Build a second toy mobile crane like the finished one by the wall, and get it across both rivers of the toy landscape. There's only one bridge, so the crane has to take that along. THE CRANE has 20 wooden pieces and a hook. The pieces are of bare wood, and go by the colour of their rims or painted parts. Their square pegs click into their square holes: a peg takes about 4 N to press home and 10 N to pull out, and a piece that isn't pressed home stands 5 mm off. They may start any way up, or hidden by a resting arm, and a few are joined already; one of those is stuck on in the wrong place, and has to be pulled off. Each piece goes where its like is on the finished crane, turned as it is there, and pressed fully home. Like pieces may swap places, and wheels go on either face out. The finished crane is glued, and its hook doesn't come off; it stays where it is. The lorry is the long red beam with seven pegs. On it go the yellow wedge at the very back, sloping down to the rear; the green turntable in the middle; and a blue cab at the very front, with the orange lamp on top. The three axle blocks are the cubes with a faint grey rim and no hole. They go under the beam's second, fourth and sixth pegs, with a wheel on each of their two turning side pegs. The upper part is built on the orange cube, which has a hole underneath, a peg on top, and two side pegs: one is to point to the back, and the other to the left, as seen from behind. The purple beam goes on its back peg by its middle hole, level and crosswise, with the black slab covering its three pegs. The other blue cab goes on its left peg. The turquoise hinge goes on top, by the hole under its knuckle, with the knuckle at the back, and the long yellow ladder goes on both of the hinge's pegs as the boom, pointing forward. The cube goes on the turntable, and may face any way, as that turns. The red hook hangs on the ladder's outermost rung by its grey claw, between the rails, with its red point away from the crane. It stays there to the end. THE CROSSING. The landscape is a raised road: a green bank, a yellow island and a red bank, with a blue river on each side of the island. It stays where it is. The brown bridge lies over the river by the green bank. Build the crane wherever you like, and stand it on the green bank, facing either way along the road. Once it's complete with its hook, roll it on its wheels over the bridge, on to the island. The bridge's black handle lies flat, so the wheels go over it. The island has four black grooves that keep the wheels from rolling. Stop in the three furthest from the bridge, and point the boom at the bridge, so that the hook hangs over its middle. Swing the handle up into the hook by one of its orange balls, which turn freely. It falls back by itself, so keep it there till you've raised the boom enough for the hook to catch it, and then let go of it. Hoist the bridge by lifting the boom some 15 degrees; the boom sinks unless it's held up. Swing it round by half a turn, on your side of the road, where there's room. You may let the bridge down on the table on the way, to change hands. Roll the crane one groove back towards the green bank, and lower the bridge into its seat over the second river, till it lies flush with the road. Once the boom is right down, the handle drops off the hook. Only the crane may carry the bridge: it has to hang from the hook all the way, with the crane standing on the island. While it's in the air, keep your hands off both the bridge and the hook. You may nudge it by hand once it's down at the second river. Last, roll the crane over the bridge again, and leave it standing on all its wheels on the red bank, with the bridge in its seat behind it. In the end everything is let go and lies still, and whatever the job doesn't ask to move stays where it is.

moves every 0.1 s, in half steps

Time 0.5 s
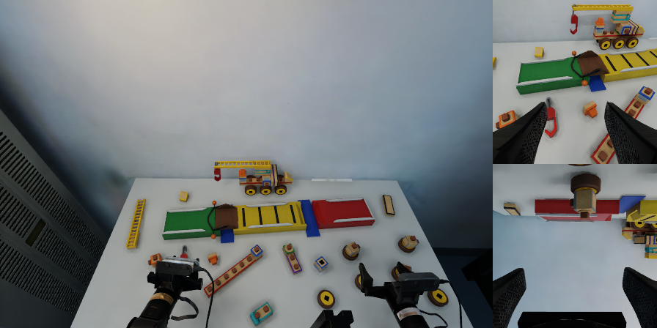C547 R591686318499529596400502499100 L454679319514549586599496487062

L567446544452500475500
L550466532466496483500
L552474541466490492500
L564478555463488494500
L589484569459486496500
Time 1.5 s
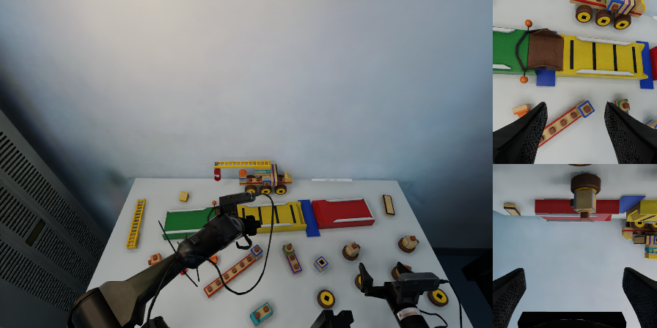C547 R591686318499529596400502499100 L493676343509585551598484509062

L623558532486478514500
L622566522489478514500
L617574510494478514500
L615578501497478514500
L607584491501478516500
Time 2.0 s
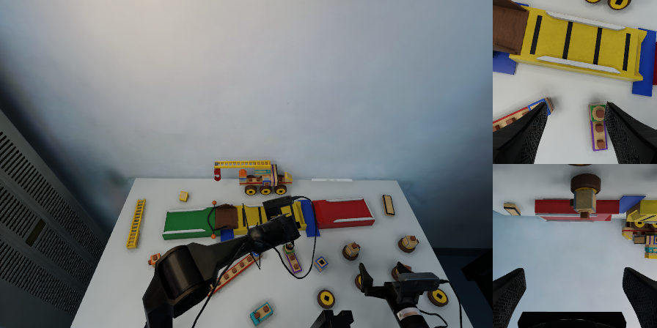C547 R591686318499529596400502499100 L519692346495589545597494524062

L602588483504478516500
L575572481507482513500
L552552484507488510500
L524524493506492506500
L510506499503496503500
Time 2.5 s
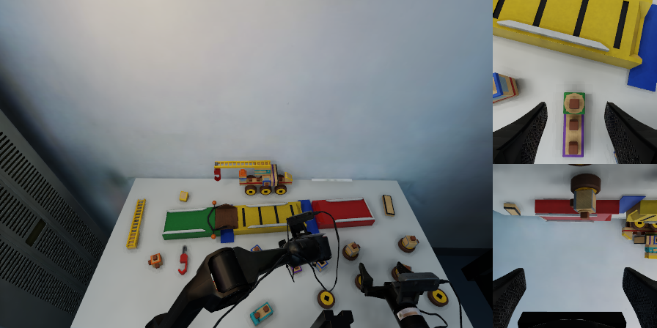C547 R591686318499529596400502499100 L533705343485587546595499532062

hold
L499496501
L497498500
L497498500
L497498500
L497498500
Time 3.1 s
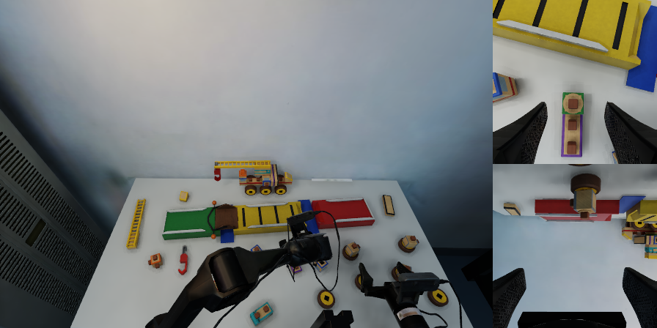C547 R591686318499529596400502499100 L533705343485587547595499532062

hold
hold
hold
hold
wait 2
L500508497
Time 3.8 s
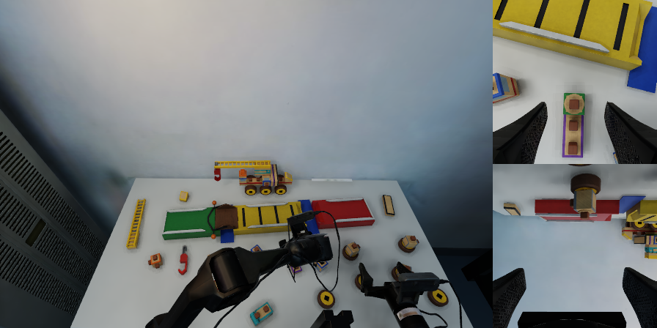C547 R591686318499529596400502499100 L533705343484587547595500532062

L501518496
L501532496500504500500
L500542497
L500544497500506500500
L501538501
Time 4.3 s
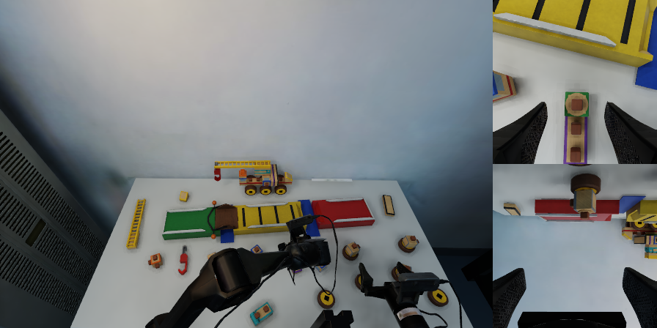C547 R591686318499529596400502499100 L532710343483586547595501532062

L501530504
L501526507
L499524510
L497520508
L494520508
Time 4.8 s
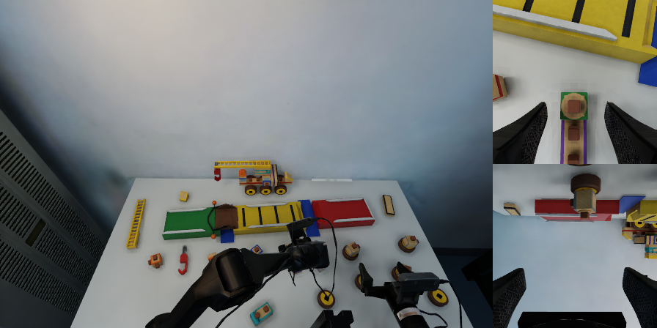C547 R591686318499529596400502499100 L533713343484586548595501530062

L493522510
L494518508
L496514507
L496510504
L496508504499500499460
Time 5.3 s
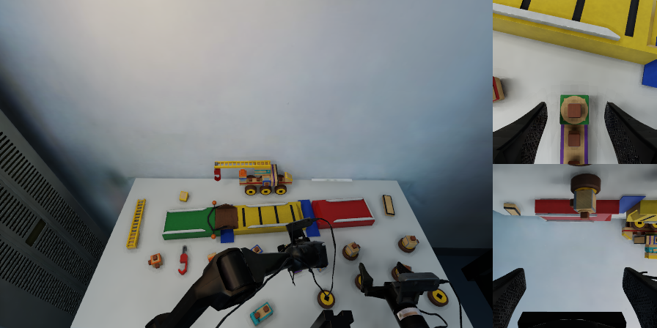C547 R591686318499529596400502499100 L533715344484586548595501530054

L496508504499500499460
L496508504499500499460
L496508504499500499470
L496508504499500499470
L497508503499500499470
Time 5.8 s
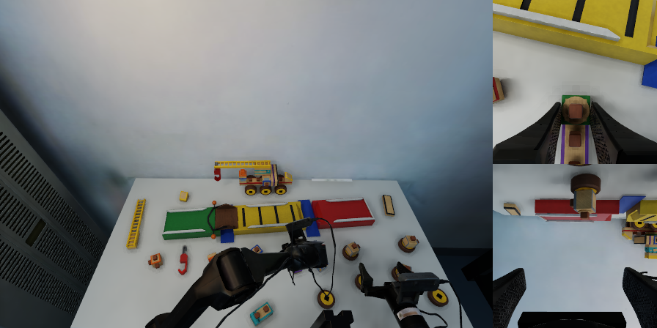C547 R591686318499529596400502499100 L533715344484586548595501530030

L497508503
L497506503
L497508503
L497508503
L497506503
L496508501
L497508503
L497508500
R500482503506500500500 L497500500
R499466504510500501500 L496492501
R499468504508500500500 L489474497494500500490
R499472504508500500500 L480456492489498497490
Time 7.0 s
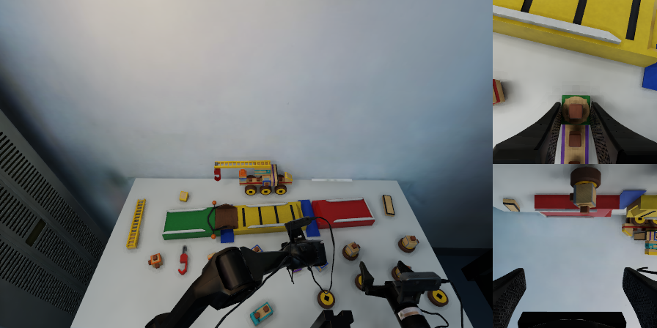C547 R591684318499528596400502499100 L532714345485587547595500531030

R500482503 L452462466466490492490
R500486503 L425474442448482487490
R501486501 L414488420435478480490
R501486501 L419490405428476473490
R494480511507494490460 L443478401432476461490
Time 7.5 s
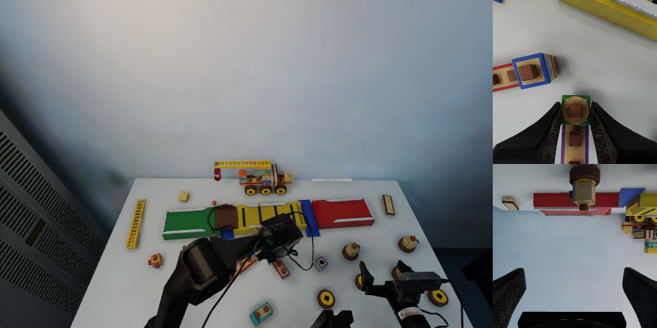C547 R591683318499527596400502498093 L517710334493599510590502544030

R490474521508490480460 L464466403436476451490
R463452540517474466471 L487450411445476442490
R439434552524460453490 L503438421453474436490
R403424553532444450500 L515426439464470431490
R376424548535434453500 L523418455472466427490
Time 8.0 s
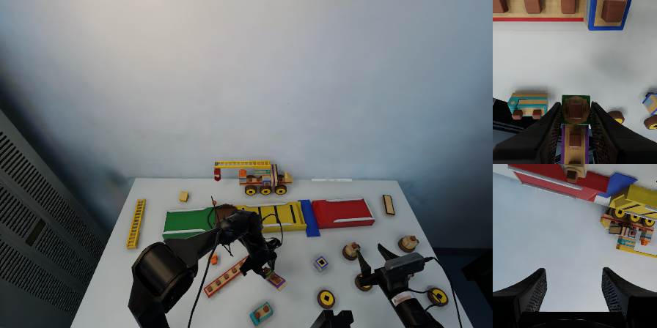C547 R580676326480520596407526475057 L512701318533592477576489564030

R353442529531424463500 L527408479483462424490
R342458512528418472500 L527400496490458422490
R337478485523414483500 L520398514501454425490
R330492461516408490500 L513398527507452428490
R340502437507408499500 L507420527508462446490
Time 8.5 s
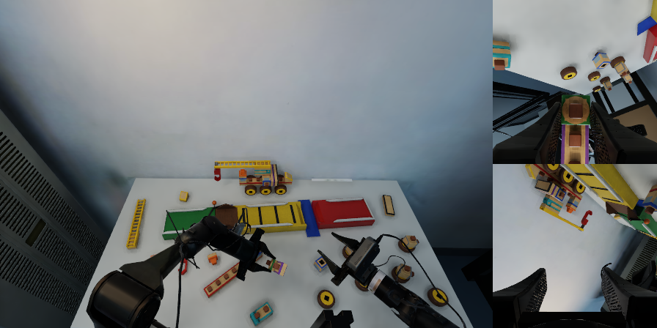C547 R548672326433515572440546435057 L513684318577563492539463585030

R353506421501410504500 L504442521508476463490
R388506425499426507500 L506464511506488480490
R419504434499442507500 L506476506504496490490
R456500462497468506500 L506482500504500493490
R479494482501484504500 L506484500503500494490
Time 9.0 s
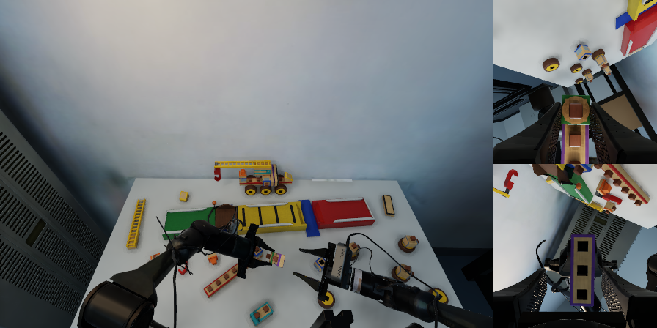C547 R530674314409514539471543415057 L513680321583556500528459587030

R490494493501494501500 L507484499503500494490
R494496497 L507484499503500494490
R496496499 L507484499503500494490
R497496500 L507484499503500494490
R497496500 L507484499503500494490
R497496500 L506484497503502494490
R497496500 L506484497503502494490
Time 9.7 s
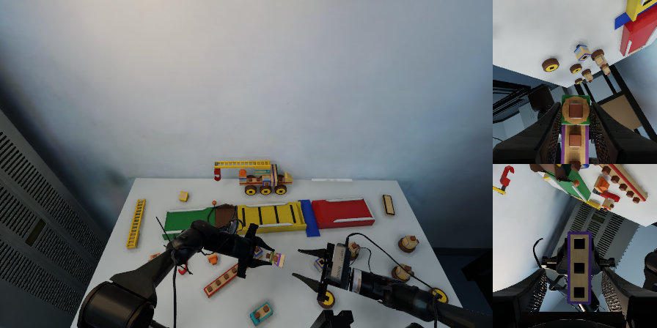C547 R529674314408514537472543414057 L513680321583556500528458586030

L506484497503502494490
L508484497503502494490
L507484496503502494490
L507486496
L507486496
L506488497
L506488497
L507488496
L507488496
L507488496
L506488497
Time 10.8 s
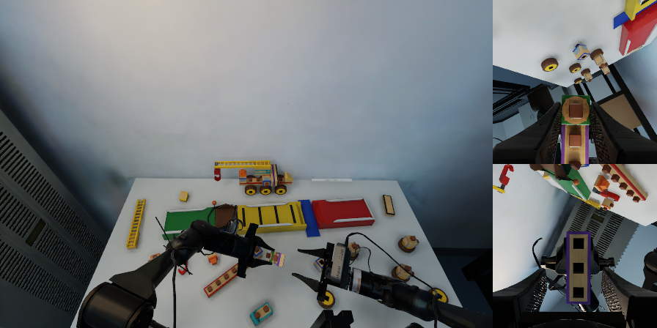C547 R529673314408514537472544414057 L513680321583555501527457586030

L506488497
L506490497
L504490496
L504490496
L504490496
L504490496
L504492496
L504492496
R497504503 L504492496
R493506504501498501500 L504494496
R484510510 L504494496
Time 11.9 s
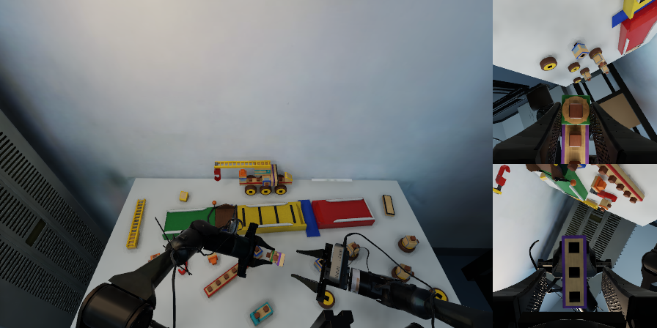C547 R528675313407514535474543414057 L513679321584555501527457586030

R479510516503498503500 L504494496
R475508520 L504494496
R475504520 L504494496
R480502517 L503494497
R483500514 L503494497
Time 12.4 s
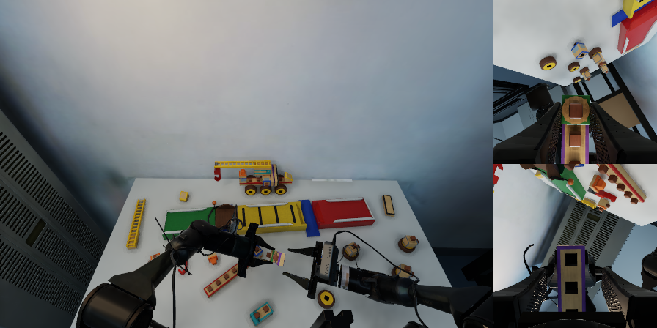C547 R522677316407514533475543413057 L514679321584554501527457586030

R484500513 L503496497
R484498513 L501496499
R486500514 L501496499
R492502511 L503496497
R493504510 L503496497
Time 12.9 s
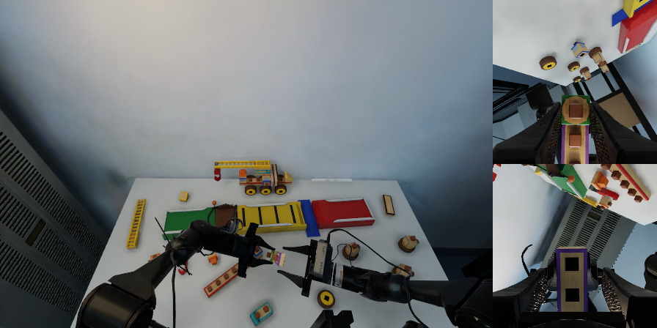C547 R519677317407513533475543413057 L514679321584554501527457586030

R493504510 L501496499
R496502510 L501496499
R499502510 L501496499
R501502507503504500460 L501496499
R501504507501504499460 L501496499
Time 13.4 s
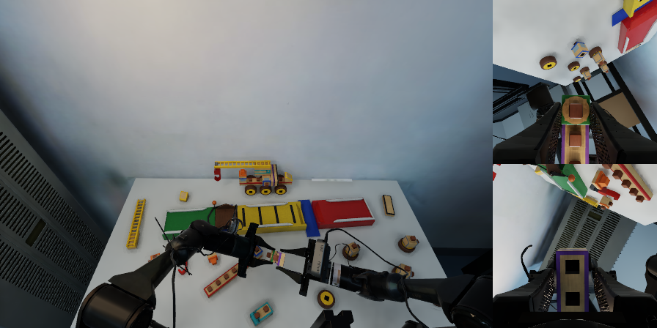C547 R518677317407512534475544414036 L514679321584554501527457586030

R503502506501504499460 L501496499
R503504503500502500471 L503496500
R501504504500502500471 L503496500
R503502506500502500471 L501496501
R503502503
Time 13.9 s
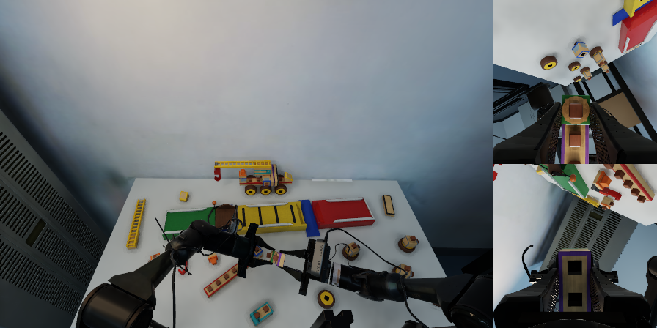C547 R518677318407512534474544414031 L513679321584554501527457586030

R503504503 L503496500
R501504501 L503496500
L503496500
R501502501 L503496500
R503502503 L503496500
R503504503 L503496500
R503504503
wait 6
R507508501499502499490 L499500504500498500490
R510512501499504496490 L494502508501496501490
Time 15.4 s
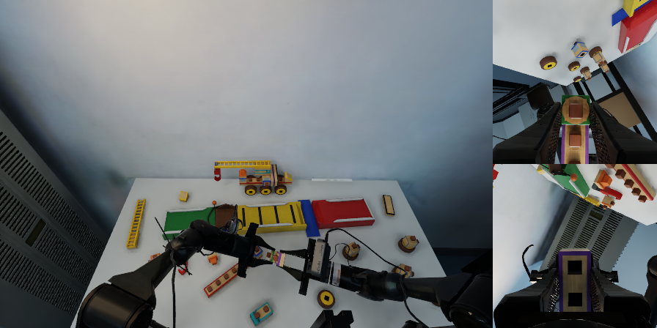C547 R518677318407511534474544414031 L514679321584554501527456586030

R516518504496504493490 L490504516503494503490
R521526504494506492490 L486506520503492503490
R525532506493508490490 L482508527504488504490
R530538507490510487490 L479510530506488506490
R528540506490508487490 L477512528504488507490
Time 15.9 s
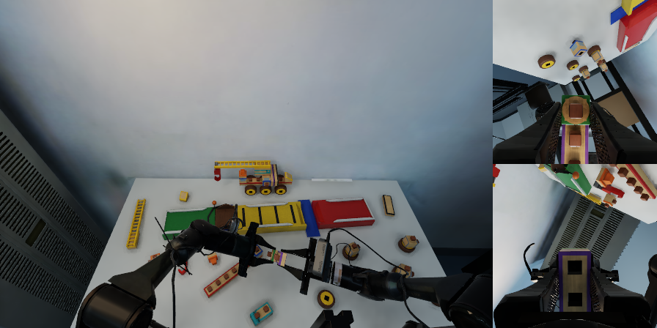C547 R519676318406510534474545414031 L514678321585553501527456586030

R531544506490510484490 L473514533506486508490
R533548507489512483490 L469516537506484508490
R537554508487512482490 L466518540507484510490
R540556508489514480490 L463520543507482510490
R542560508487514479490 L461522545507480513490
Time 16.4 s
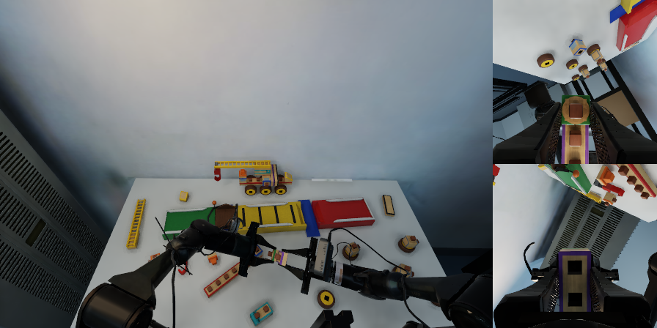C547 R519675318406509533474544414031 L514678321585553501526456586030

R542562508487514479490 L459522547507480513490
R541560507487514479490 L459522547507480513490
R540560508487516479490 L459522547507482513490
R540562508486516477490 L459522547507480513490
R540562508486516477490 L459522547507480513490
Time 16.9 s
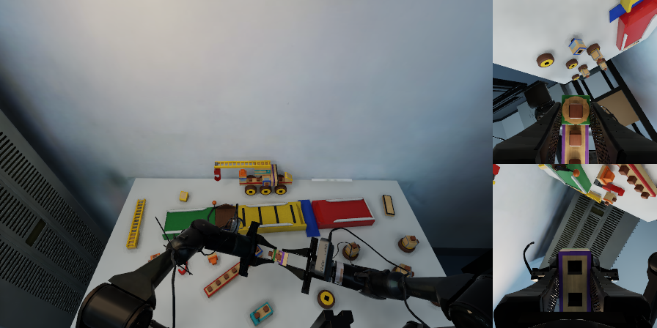C547 R519675318406509533474545415031 L515677321585553501526455585030

R540562508486516477490 L458524545507480513490
R540562508484516479490 L458524545507480513490
R540562508484516479490 L458524545507480513490
R540562508484516479490 L458524545507480513490
R538562507486516480490 L458524545507480513490
R525548500489508483490 L470518533506486508490
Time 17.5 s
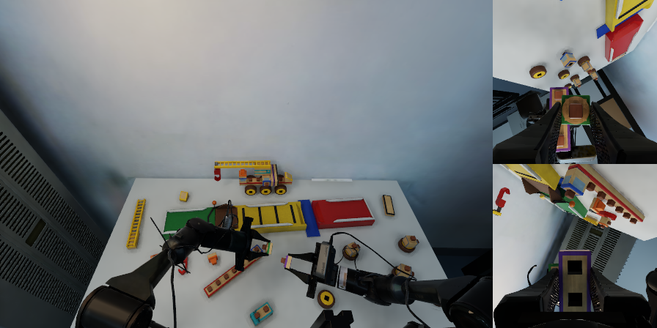C547 R525685318410522539472541413031 L510679328582555511520453586030

R506504503 L484516510500496506490
R500492506 L490514501
R497490503 L493514499500502506490
R496492501504500501490 L493514499
R494492500 L494514500501500504490
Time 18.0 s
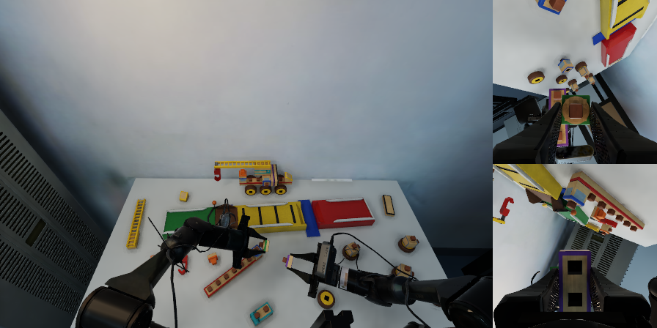C547 R527686320412524541471540413031 L508679329581557513519453586030

R494494500 L494514503
R496494501501498501490 L494514503
R496494501 L494514500500500503490
R494492500 L494514500
R494492500 L497514497
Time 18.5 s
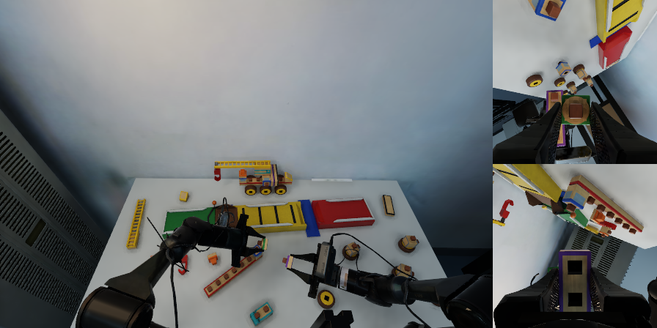C547 R527687320412525541471540413031 L507679331581557515518451585030

R494490500 L499514496
R494490500 L499514496
R494488500 L499514496
R494488500 L500514494
R493488499 L500514494
R493488499 L500514494
R493488499 L500514494
R493488499 L500514494
R493488499 L500514494
R493488499 L500512494
R493488499 L501510496
R493488499 L501506499
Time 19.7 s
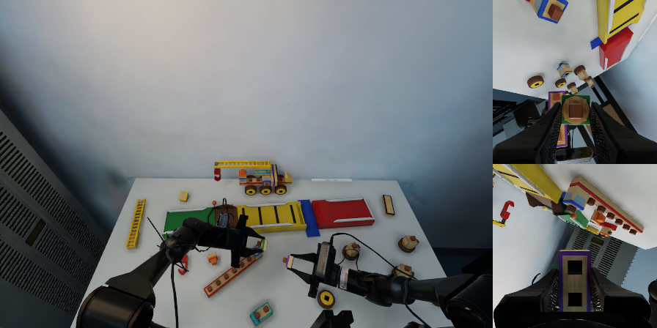C547 R527688320412525541471540413031 L507680331580558515519452585030

R493488499 L501506499
R493488499 L501504499
R493488499 L500504497
R493488499 L500504497
R493488499 L501504499
R493490499 L501504499
R494490500 L501504499
R496490501 L501504499
R496492501 L501504499
R496492501 L501504499
R496492501
R497492503
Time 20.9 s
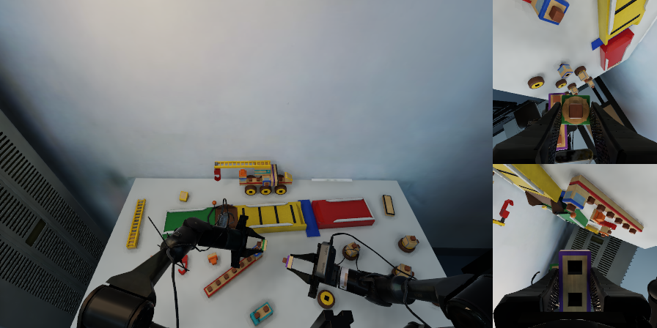C547 R527687320412525541471540413031 L507681331580558515519452586030

R497492503
R499494501
R497494500
R497494500
R497496500 L497506497508504506490
R499496501 L493514496516510513490
R499494501 L483530492534524523490
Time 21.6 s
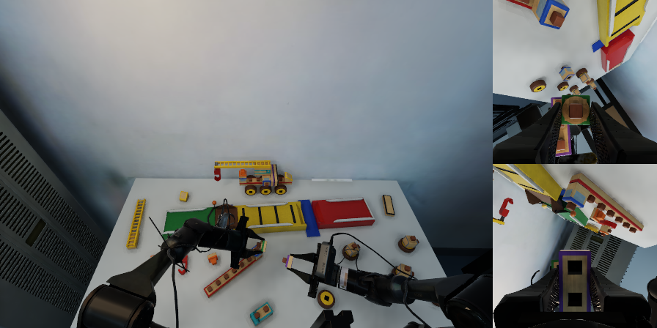C547 R527687320412524540471541413031 L507682331579559515521450584030

R499494501 L475542489548536534490
R499496501 L469546486558546538490
R499496501 L467544487561550541490
R499494501 L466540489562552539490
R499494501 L465538490561554538490
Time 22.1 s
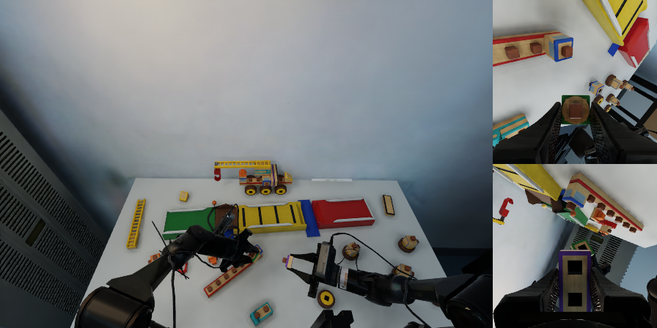C547 R527687320412524540471540413031 L500693327566573517560435547030

R499496501 L465534493558556538490
R499494501 L466530494558556538490
R499494501 L467526496558558538490
R497496500 L467526496555560538490
R499496501 L467522499555562538490
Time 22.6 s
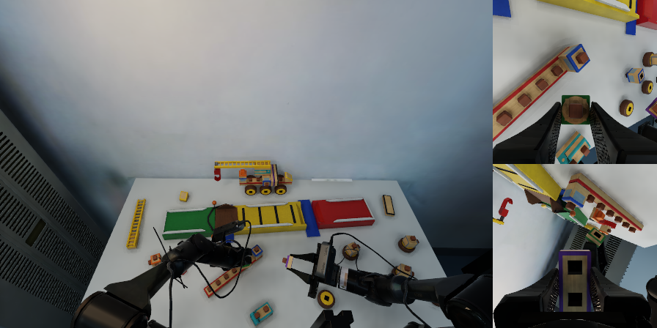C547 R527687319412524540472540413031 L494700326554582521584446494030

R499494501 L469520500552562538490
R499494501 L470516501552564538490
R499496501 L470514501551564537490
R499496501 L472512503551566537490
R499494501 L475510503548566537490
